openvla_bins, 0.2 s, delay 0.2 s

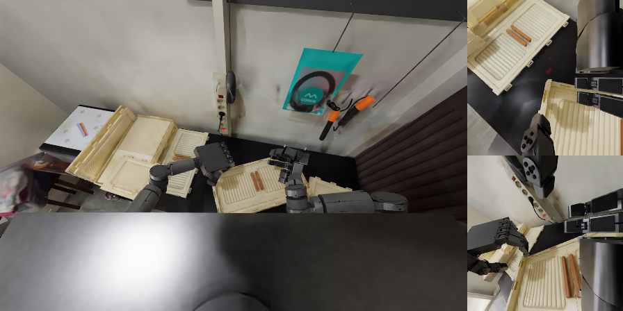R 183 7 734, -83 -38 41, -11 -61 -79, 50, tips -107 -43 148, -127 -97 150, -102 -113 151, -52 -80 38, -35 -101 38. L -96 93 792, -36 53 77, 30 -72 63, 76, tips -107 43 150, -140 123 147, -116 142 149, -47 84 40, -28 104 41. Base. Camera 906, -1 -48 -88

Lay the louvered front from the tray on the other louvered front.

128 128 128 128 128 128 76 128 128 128 128 128 128 128 128 128 128 128 128 128 128 128 128 128 128 128 128 128 112 128 128 128 128 128 128 128 128 128 128 128 128 128 128 128 128 127 124
